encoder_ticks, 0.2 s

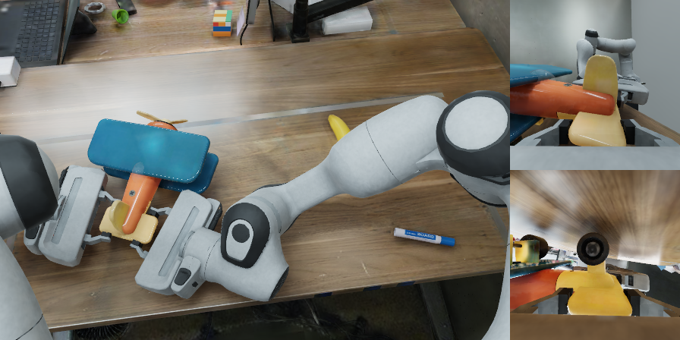R joints -23 71 58 -122 146 133 -6, 440 210 84, 54 84 -8, -83 53 -17, 57. L joints 14 49 12 -103 -56 73 -148, 474 280 77, -27 -96 -13, -96 28 -9, 57. Camera 5 57 882, 56 -8 -82, -14 -99 0
1789,2856,2705,662,3709,3563,1977,57,2203,2607,2186,881,1407,2880,369,57

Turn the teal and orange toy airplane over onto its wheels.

1797,2876,2703,690,3759,3575,1980,78,2205,2633,2182,918,1391,2875,362,78
